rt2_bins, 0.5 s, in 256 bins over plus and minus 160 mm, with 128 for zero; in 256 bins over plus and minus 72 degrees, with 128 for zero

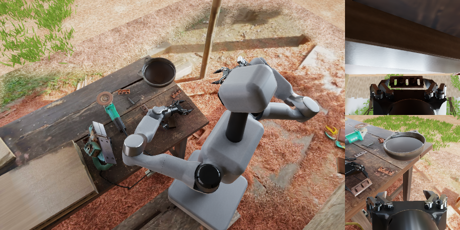R 298 -462 143, 75 27 -61, 35 -94 1, 88. L 351 -258 23, -32 -86 -39, 94 -35 0, 83. Camera 2 469 1228, 28 -43 -86, -83 -56 1

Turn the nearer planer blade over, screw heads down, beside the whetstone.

0 128 128 128 128 128 128 0 128 128 123 128 128 128 77
